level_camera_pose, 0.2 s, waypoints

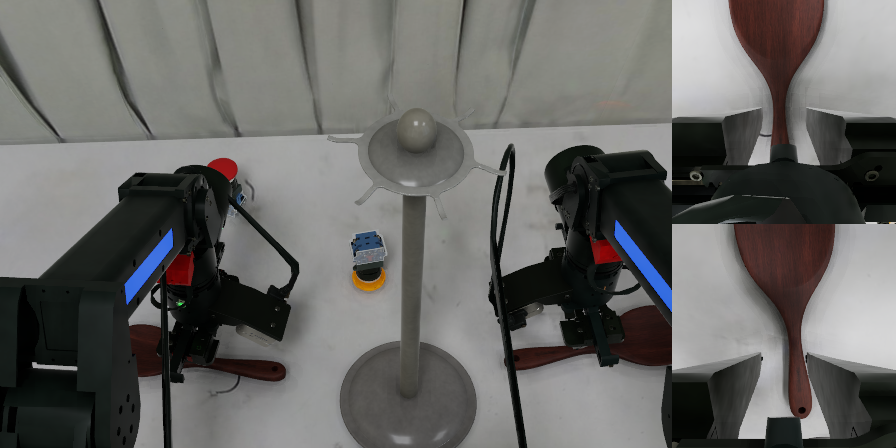R 227 815 520, 4 100 4, 6 4 -100, 37. L -188 817 512, -5 100 2, 20 -1 98, 37. Camera 856, -4 77 64, 100 5 0
R557704380504600504506504400037 L453704378495600502520499598037

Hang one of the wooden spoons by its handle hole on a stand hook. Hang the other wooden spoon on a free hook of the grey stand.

R559703379504600501512501401038 L453703377495600502521499598038
